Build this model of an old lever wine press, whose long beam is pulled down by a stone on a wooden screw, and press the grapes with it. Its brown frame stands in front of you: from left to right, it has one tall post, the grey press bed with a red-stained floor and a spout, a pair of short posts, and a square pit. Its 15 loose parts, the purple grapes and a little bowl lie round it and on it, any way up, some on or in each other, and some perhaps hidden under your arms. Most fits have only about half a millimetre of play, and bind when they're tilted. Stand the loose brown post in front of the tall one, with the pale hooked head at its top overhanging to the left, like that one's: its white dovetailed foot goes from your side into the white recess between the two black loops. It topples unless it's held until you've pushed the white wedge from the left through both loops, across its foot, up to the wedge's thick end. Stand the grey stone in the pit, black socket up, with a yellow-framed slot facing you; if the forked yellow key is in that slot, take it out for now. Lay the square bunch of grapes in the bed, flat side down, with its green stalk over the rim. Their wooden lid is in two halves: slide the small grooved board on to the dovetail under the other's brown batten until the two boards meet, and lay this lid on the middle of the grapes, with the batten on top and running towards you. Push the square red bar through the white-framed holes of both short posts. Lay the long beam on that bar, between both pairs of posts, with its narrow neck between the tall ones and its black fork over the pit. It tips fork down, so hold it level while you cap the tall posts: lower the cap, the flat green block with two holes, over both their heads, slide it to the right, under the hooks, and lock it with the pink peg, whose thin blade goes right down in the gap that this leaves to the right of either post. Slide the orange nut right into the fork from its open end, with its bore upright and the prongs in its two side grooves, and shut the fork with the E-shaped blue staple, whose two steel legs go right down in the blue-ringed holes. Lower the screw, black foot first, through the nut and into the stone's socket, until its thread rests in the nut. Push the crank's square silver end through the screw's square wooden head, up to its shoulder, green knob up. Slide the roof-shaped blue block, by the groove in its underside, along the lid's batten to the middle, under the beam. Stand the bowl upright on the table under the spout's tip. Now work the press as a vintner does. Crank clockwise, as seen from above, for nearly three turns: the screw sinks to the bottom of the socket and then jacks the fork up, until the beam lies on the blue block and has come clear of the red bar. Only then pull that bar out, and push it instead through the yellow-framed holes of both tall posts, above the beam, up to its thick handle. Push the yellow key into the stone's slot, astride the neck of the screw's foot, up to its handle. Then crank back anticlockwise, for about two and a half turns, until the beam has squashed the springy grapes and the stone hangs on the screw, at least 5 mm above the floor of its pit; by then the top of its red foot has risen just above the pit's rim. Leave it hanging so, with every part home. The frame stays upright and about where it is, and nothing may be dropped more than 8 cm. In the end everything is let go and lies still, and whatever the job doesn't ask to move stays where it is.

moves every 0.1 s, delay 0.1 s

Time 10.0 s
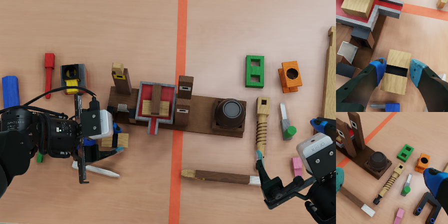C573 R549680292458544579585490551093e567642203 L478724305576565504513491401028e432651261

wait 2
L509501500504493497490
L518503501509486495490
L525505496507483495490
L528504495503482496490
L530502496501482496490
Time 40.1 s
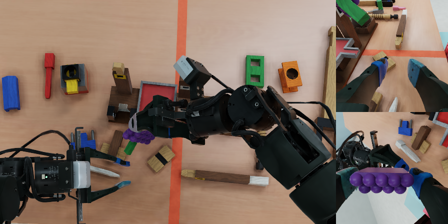C573 R493689302419559504559581502058e561656257 L484712288597526505503508400024e430653252

R494499510483508497490e476505508
R489505508486507497490e473506506
R483510506488506498490
R489508502493503499490 L496499500
R497503502 L493498499
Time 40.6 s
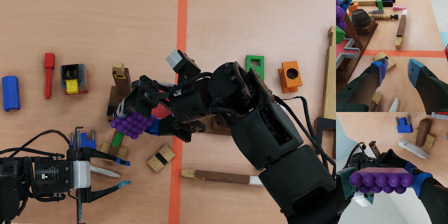C573 R488691305422562498561576478058e551658260 L484712288596526505503508400024e430653251

Re490504494 L492496499505494500500
Re488505493 L494493500511488500500
R498498499 L495493496511486501500
L496492497511486501500
L497491498512486500500
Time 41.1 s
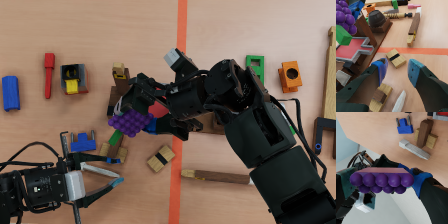C573 R488691305422563498561576477058e548659260 L480708290593525527521525405024e426651244

L497491498512486500500
L497491497512486500500
Re493502496 L498491498512486500500
Re494502497 L498492498511486500500
R499498500 L497492499511485500500
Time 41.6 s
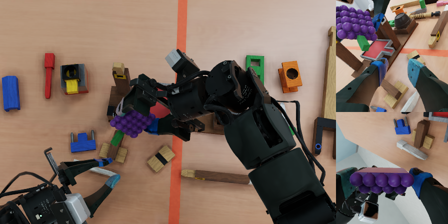C573 R488691305423563499562575478058e547659259 L477704290584517551540544420024e425649235

L497492499512485500500
L496492498512486501500
L496492498511486501500
L496492498511486500500
L497492499512486500500
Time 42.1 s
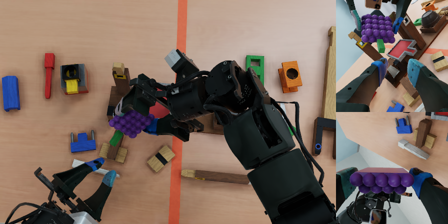C573 R488691305422563498562576477058e547660259 L474699290568504573557560444024e428651228

L497493501512485501500e526511481
L500496504508490500500e524510485
L502499505504494500500
L502500506502497501500
L502500506502498501500
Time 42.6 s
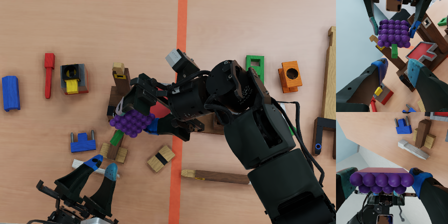C573 R489691305422563498562575477058e547660259 L474696291554493584565567464024e437655222

L504498507e515506495
L503499507502498500500e517506493
L500500506501496499500
L501501502
hold
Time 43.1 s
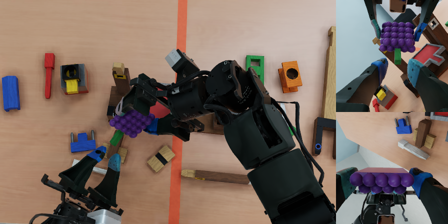C573 R488691305422563498562576477058e547660259 L475694294551490585566568468024e441657221

hold
hold
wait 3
L503500505
L506500510
L506498513
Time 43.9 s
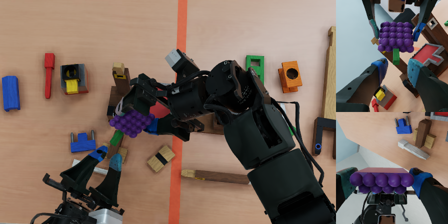C573 R488691305422563498562576477058e547660259 L476695295551490585566568468024e442657221

L504498508e511504499
L504499506e514504497
L501499507
L502499506
L503499506
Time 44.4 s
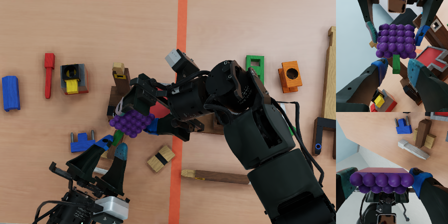C573 R488691305422563498562576477058e547660259 L478695299551490585566568468024e446659222

L503499507501499499500
L503499507e511504501
L502499505500500499477e509502499
L499498503500499500477
L500499500500500500489
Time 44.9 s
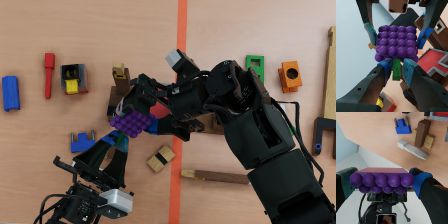C573 R489691305423563498562575477058e547660259 L479694302550490586567567469010e449660223

L501499499501501500493
L501499500501501500493
L500499500500501500493
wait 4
R500500500500500500517
R500500499500500500517
R500500500500500500515
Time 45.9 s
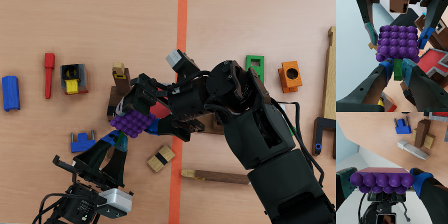C573 R488691305422562498561576477072e547660259 L479695302551490585567567468009e449660223

R501502500
R501502500
hold
hold
R506496498
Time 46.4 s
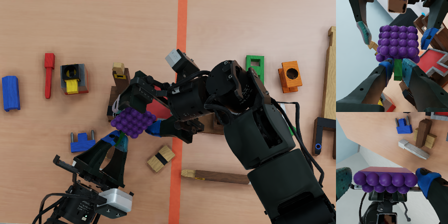C573 R488691305422563498561576477074e547660259 L479695302551490585567567468009e449660223

R513490497499500500500
R521484500
R525479505
R516486506
R506494505
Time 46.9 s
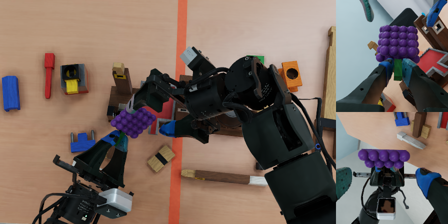C573 R496685305422563497562575477074e552659258 L479695302551490585567567468009e449660223

R501498502
R501498501
hold
hold
hold
hold
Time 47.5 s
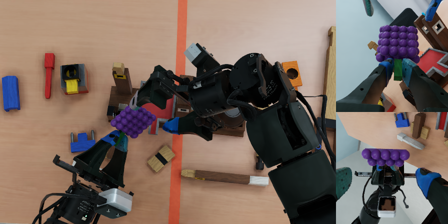C573 R496684305422563497561575477074e553659258 L479695302551490585567567468009e449660223

R504497502
R507495502
R511504495508498498483
R514513487515496495483
R514519481517496494491 Le508501498
R513517481517495494500 Le509501497
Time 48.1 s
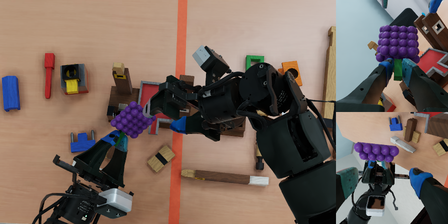C573 R501686303425566504565575488059e557659254 L479694302551490585566568468009e449660223

R511517480516495495500
R511517481516495495500
R511517480516495494500
R511516480517494494500
R511516480517494495500 L504503503495496496493
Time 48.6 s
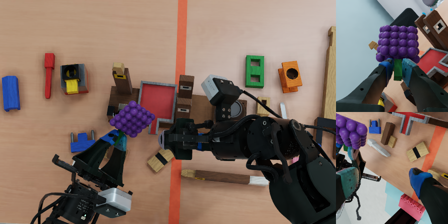C573 R508694294432570522574565519058e564658238 L479694302551490585566568468009e451661222

R511517480516495495500 L506506507489492492493
R511517479516495495500 L508507509486490489493
R510517478515494495500 L508506508486491489493
R511518478515494495500 L509506508486491489493
R512518478515495495500e505489475 L510506508486491490493
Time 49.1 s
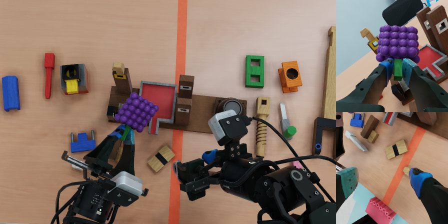C573 R513700288437568537577549541058e570654227 L481698305538502592579551466009e456661219

R512519477514495495500e504489477 L510506509486491490493
R513519478514496495500 L510506509486492489493e503501501
R513518480515495494500 L509506509487492489493e500502504
R511519477514494494500 L511506508487493490493
R506513483507496497500 L508503512488491490493
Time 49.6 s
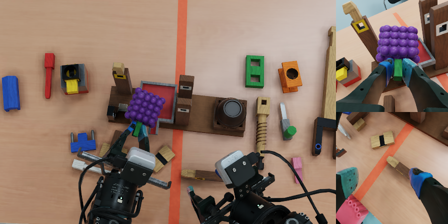C573 R520708279440559554577522560058e572649218 L485705308524524594592525471009e460661219

R502507489 L510502513488491490493
R499502496 L509504513487491490493e502505512
R499501497 L508504512487491489493e498505514
R499500497 L509504511489493491493
R498500497 L508505509490493492493
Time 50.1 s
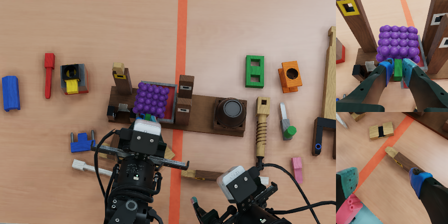C573 R520710277441560554576521561058e572648217 L489709312515543589598502483009e463662223

R499501497 L506504507492495493493
R499501498 L502504505496497497493e491504511
L499506503498498499493e486504512
L501506502
L501507501498500500493
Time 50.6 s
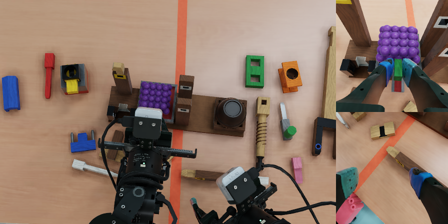C573 R520710276440560553576521561058e572648217 L491711314513549586599493489009e463663227

L501507502
L500504502e495502507
L500502502e495501505
L500499503
L500499503
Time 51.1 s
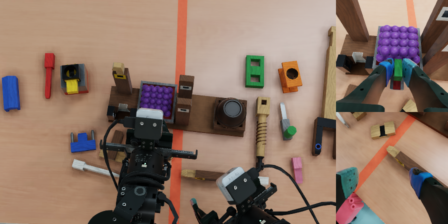C573 R520710276440560553576521561058e572648217 L491714313513551585599493490009e462664228

hold
hold
hold
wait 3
L500502500
L500505499500500499493
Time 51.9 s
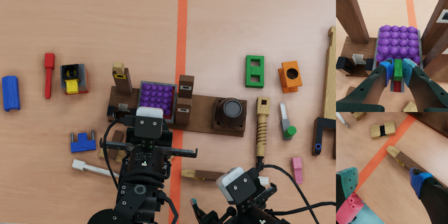C573 R520710276440560553576521561058e572648217 L491713314513551585599493489009e462664229

L500507499
L500507499
L500504500e496501505
Le495501504
hold
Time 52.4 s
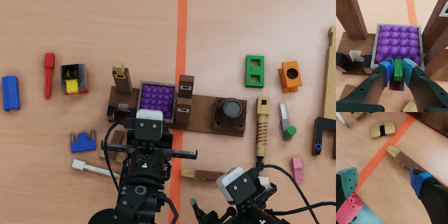C573 R520710276440560553576521561058e572648217 L492716314513550585599492490009e462664230

hold
hold
L499500500500500500514
L499500500500500500512
L500500500500500500509
hold
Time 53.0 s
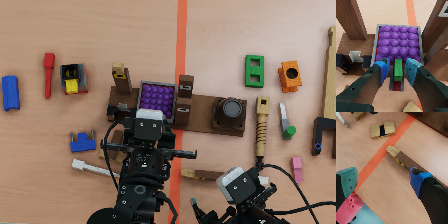C573 R520710276440560553576521561058e572648217 L492716314513550586599492489019e460664229

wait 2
L499491493
L499481486
R489505509502497496506 L489485480500506500527
R479510518504494492506 L480495478500512499527
R479506520504496494500 L478502483500509500515
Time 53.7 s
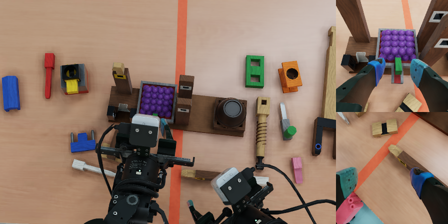C573 R517712277440562551574518565062e571650218 L490710309519549585598492483037e455662226

R481508521504496493500 L477504484502509500500
R478513521504493491500 L477504482502513499500
R480508518504495494500 L476507484500509501500
R486509516503498496500 L479507487500508501500
R489512513501498497500 L483506487501509499500
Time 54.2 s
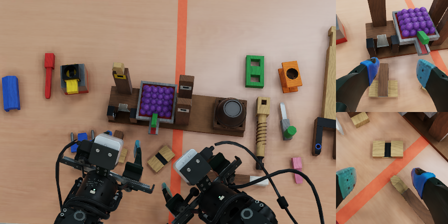C573 R507716286443565550569505572063e562658226 L479712303534547582594492465046e441657221

R489511513501498498500 L479510486500508501500
R492509512502499498500 L483508488499506501500
R494505506 L490505493499503501500
R497501504 L495507498500502500500
R499499503 L498509500
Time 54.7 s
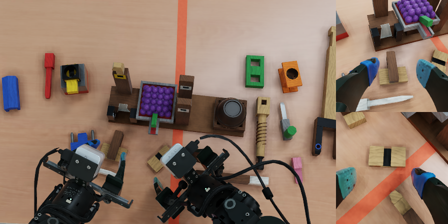C573 R504721289444567549568502574063e558661230 L473715298544546577589492455046e435654222

R499498503 L497510501500501500500
R499498503 L500508502500502500500
R499498503 L501508501
R499498503 L501508501500502500500
R500499501 L501508500500503499500
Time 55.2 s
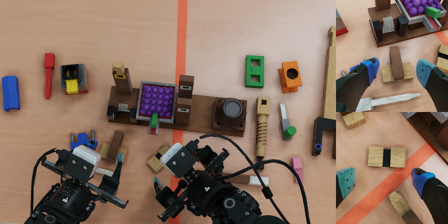C573 R503721290444567549568502574063e558661231 L471719300545546577588492453046e436655224

L500505500
L500502500
hold
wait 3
R496506503 L503507503
R492511507499499499500 L504513507500499500500
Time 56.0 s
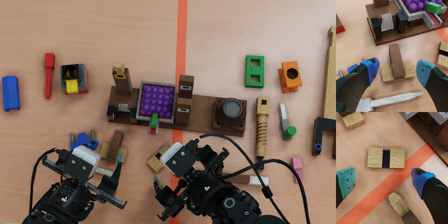C573 R503721290444567550568502574063e557661232 L471721300547545576587492451046e437656226

R491512509 L505515508
R493509509 L504513507500499501500
R495508505 L503510504
R496506503500498499500 L502507503
R497503502500498500460 L500504501500499500460
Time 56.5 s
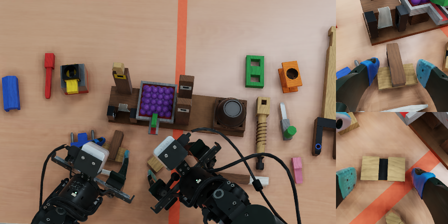C573 R500726294445568549568501574063e553663235 L474726303546546576588492452046e441659229

R498501500499499500460 L500502501500499500460
R499501499499500500460 L500501500500500500469
R499501499499500500460 L499500500500500500486
R499501499499500500460 L500500500500500500486
R500501499499500500460 L499500500500500500486
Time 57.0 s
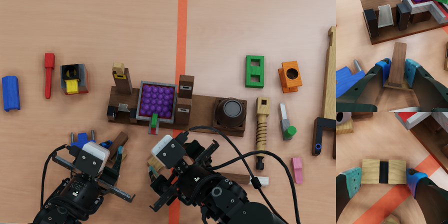C573 R500726294445567549567501574049e553663236 L474727303545545577588492453016e441660230

R501497498 L498496499500499501490
R503493498499501499490 L496492499
R503486498 L498485499
R502481500 L497482499
R502486502 L499486500
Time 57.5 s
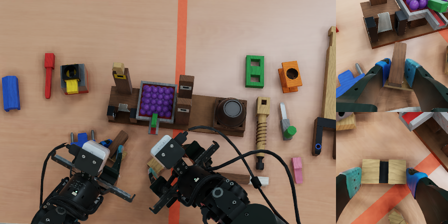C573 R500722293445569547566502575049e554662235 L474722303545545577588493453016e440659228

R502494502 L499495500
R503499500 L497500499
R503500501 L497501499
R503500501 L497501499
L498501499
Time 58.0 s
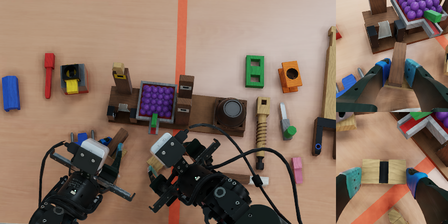C573 R500720294445568548567501574049e555662234 L474720303546545577588492453016e438658227

L498501500
hold
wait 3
R502496498501492500490 L505498497500508499490
R505492496502484500490 L510496494501515499490
R508490496503480499490 L512495492503519499490
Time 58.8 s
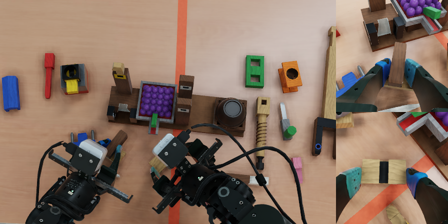C573 R502720293443569545562501578049e557661234 L474720302550546574585492448016e437657227

R506489496503480499490 L514494492503519498490
R506490494502480499490 L512497491502518499490
R507491494502480498490 L512496492503518499490
R508491494503480498490 L512496492503518499490
R508491494503480499490 L511496492503518499490
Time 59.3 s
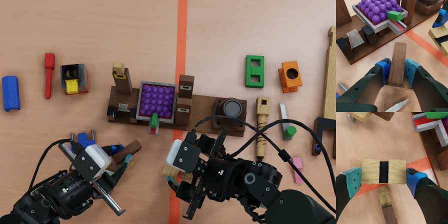C573 R507715290432569524530497595049e567657240 L481718298574541554562493422016e432655233

R509492493502480498490 L511495491502518499490
R509492493502480498490 L511495491502518499490
R500492494501483499490e510489521 L511495492503518498490
R493494495501487499490e506491522 L511496492502518498490
R493496497501492500490 L510497492502517499490
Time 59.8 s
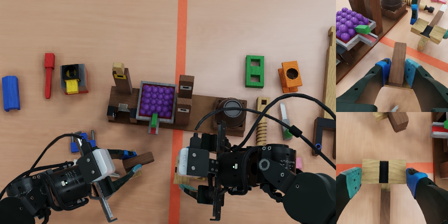C573 R509712287430571504501495600049e573652246 L488715293588537530534495406016e430655240

R497498499501497500490 L509497493502515499490
L507497495501511499490
Re504494510 L507497496501509499490
Re504493512 L507497495501509499490
L507498495501510499490e499497516
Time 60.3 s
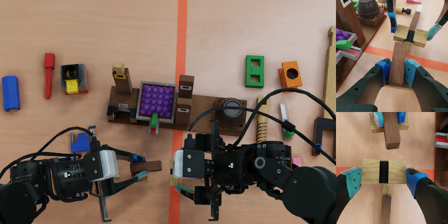C573 R508711287430571503498494600049e574651250 L491714291593536513515497401016e431654246

L508498495501510498490e499497517
L504498497501506499490
hold
hold
hold
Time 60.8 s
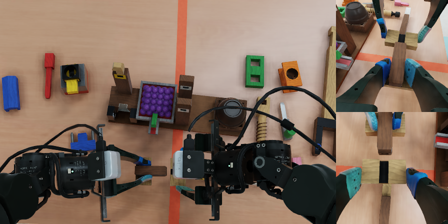C573 R508711287430571503498494600049e574650251 L493713289594534506507497400016e431654250

hold
hold
hold
hold
R497502499498499500490
R495503499497499499490
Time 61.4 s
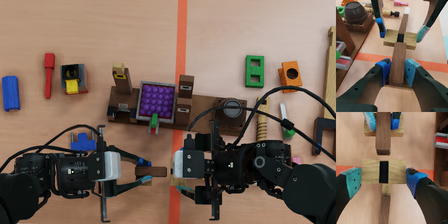C573 R508711287430571503498494600049e574650252 L493713289594534505507497400016e431654250

R495502499
R498502498
R499502498
R499501498
R499501498
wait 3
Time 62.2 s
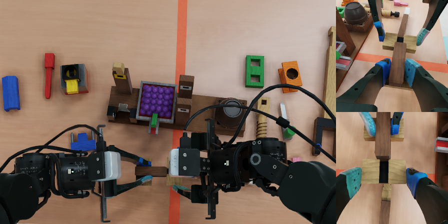C573 R506711287429571501498496600049e573651253 L493713289594534505507497400016e431654250

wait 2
R501500500
R502499501500500498490
R502499501
hold
R500498501
hold
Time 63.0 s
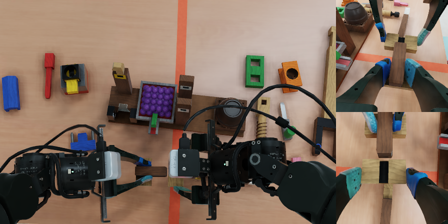C573 R507712287431573501497497600049e573651253 L493713289594534505507497400016e431654250

R500499502
R500499502
R500499502
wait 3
R499501500
R497501500
R496501500
R495501499
R496501499
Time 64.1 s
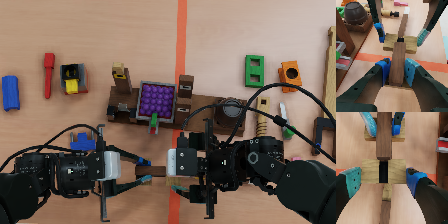C573 R505711287431572500497496600049e573651253 L493713289594534505507497400016e431654250

R496502499
R497501499e499499505
R498501499e500498505
hold
hold
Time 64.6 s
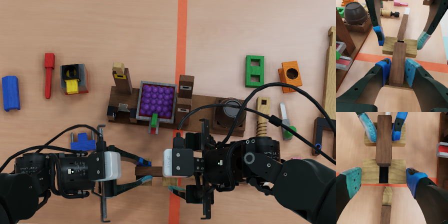C573 R504712287431572500497496600049e572651254 L493713289594534505507497400016e431654250

hold
hold
R497501500
R493500500
R493500500
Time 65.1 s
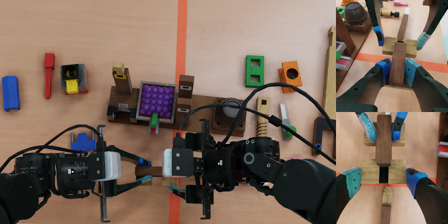C573 R504712287431573501497496600049e572651254 L493713289594534505507497400016e431654250

R492500500
R492500500
R492500500
R492500500500500499490
R492500500
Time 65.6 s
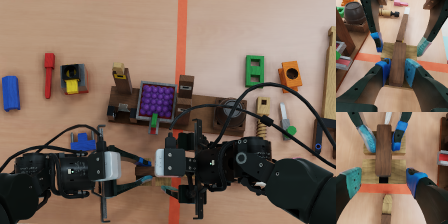C573 R501712287432573500497497600049e570652255 L493714289594534505507497400016e431654250

R492500500
R495499500
R498500500
hold
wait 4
R499499500500500500514
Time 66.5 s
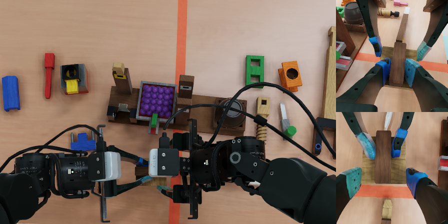C573 R499712287432573500497497600049e569653255 L493713289594534505506497400016e430654250

R499499500500500500512
R499500500500500500510
hold
hold
hold
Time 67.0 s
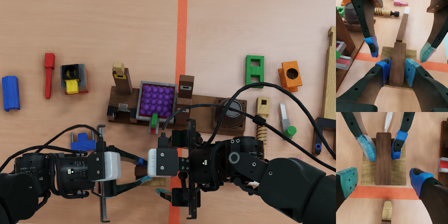C573 R499712287432573500497497600060e570652255 L493713289594534505506497400016e430654250

R509490500
R517480500
R520483504501507503529 L500496506500492500490
R518491508502514506529 L499492511500484500490
R519500508502518506516 L498491509499481501490
R520504508502518505500 L499492507498481501490
